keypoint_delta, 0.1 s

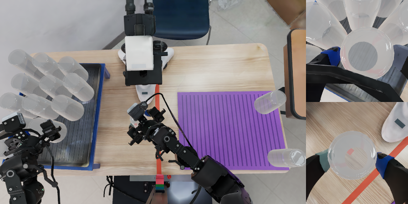R -87 724 150, -47 76 46, 71 1 71, 60. L -398 619 107, -30 73 62, 90 0 44, 66. Camera 868, -4 96 29, 100 5 0

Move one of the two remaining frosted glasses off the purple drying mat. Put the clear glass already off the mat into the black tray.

R500500500510500510490500490 L499500500487500493515500507
